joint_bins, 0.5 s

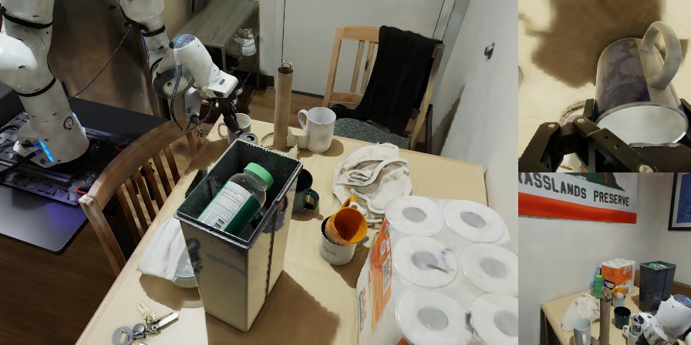R joints 31 24 -4 -147 -9 197 7, 478 256 66, 38 21 -90, -47 88 0, 79. Camera 871 -717 891, -23 68 -70, 95 33 1

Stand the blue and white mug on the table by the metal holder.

128 128 128 128 128 127 128 255
